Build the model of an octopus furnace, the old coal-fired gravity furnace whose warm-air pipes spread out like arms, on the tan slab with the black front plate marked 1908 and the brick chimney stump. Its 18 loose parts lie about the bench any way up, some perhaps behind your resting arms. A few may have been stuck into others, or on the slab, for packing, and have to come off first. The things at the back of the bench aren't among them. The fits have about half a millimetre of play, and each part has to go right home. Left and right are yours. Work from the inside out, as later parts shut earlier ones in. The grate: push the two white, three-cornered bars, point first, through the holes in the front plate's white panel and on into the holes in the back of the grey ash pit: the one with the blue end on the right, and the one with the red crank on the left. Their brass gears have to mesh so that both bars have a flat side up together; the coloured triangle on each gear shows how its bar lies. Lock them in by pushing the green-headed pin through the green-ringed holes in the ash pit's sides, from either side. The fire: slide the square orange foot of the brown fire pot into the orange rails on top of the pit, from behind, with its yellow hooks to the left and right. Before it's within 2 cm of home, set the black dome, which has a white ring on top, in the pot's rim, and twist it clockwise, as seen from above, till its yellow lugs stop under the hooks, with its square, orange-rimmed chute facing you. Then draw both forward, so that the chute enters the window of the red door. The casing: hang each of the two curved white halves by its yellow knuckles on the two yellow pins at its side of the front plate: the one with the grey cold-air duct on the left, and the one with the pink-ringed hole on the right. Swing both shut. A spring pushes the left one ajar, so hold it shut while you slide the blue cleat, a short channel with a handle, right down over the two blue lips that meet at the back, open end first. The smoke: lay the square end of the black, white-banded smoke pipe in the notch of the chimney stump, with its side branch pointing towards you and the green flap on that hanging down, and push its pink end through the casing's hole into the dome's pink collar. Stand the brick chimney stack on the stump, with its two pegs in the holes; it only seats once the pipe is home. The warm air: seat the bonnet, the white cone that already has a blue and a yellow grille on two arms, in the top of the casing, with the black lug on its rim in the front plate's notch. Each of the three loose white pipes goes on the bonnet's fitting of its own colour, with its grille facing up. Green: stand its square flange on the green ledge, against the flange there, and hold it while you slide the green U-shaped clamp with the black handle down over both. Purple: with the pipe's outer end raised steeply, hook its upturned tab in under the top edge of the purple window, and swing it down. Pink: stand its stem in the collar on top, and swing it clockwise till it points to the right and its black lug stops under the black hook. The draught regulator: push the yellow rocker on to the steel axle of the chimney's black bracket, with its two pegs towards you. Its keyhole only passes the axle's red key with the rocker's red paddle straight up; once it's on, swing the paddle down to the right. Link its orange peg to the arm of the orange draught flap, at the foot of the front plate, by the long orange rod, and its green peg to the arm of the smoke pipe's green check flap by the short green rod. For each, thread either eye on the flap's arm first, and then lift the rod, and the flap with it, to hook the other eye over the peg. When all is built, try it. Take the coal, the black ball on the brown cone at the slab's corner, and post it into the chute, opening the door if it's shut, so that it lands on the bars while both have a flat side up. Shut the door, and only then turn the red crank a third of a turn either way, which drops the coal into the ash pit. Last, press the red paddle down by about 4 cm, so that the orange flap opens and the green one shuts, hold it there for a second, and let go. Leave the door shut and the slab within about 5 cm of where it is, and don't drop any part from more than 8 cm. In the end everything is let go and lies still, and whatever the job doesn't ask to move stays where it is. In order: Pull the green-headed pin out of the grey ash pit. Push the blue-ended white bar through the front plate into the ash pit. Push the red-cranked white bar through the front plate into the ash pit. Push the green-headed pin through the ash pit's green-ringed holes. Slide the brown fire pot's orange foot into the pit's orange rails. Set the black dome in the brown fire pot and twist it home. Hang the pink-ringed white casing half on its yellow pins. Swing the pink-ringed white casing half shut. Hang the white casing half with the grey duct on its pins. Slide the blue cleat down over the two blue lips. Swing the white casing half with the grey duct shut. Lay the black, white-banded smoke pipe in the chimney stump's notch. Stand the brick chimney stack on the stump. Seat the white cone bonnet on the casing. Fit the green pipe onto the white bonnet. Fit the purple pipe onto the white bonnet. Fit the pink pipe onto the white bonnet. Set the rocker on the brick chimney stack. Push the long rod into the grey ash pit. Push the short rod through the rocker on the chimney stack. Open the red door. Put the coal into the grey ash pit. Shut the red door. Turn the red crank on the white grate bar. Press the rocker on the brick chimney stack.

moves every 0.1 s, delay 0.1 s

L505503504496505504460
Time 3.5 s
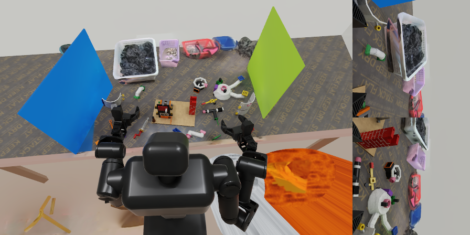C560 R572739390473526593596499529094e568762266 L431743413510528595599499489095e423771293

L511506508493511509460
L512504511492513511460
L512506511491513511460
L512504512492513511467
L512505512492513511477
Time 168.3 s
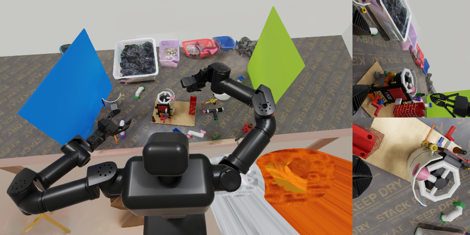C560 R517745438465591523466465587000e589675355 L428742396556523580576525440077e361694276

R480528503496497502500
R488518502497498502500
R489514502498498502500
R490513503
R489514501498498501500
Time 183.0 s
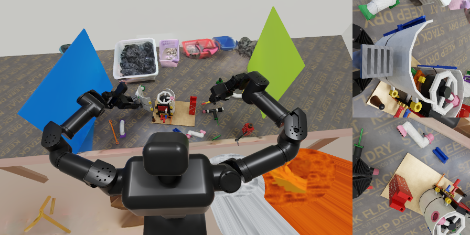C560 R550739415460591512460471587000e614681330 L437765428562571534548500412034e370703330

L511499502
L511500501
L511500501
L511501499
L511501499
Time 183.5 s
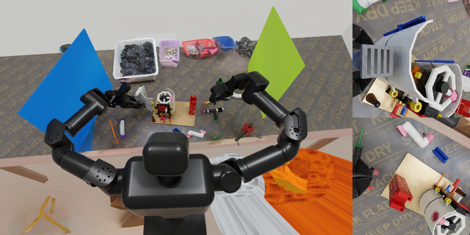C560 R550739415460591512460471587000e614681330 L442766429563571531545500410034e372703333

L511501499
L510500499
L507500500
L504499500
L503498501
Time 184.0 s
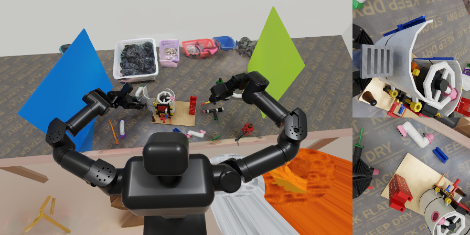C560 R550739415460591512460471587000e614681330 L444767428563571531544500410034e372703334

L503498501
L503498501
L502499501
L501499500
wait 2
L501501500
L502503499500499500490
L502502499
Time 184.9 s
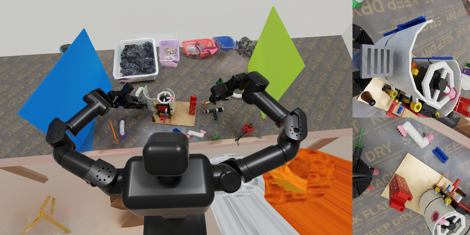C560 R550739415460591512460471587000e614681330 L445766429563571531544500410034e372703334

L501501499
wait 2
L499502499
L498503499499500501490
L498503499
L499502499
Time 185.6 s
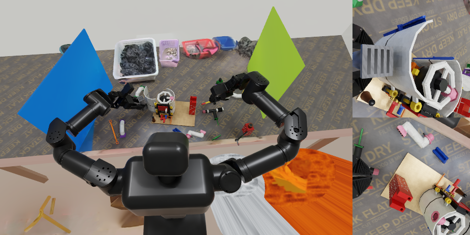C560 R550739415460591512460471587000e614681330 L445767428563571531545500411034e373703334

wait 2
L499502500
L499503500
L499504501
L499505501
L499505500
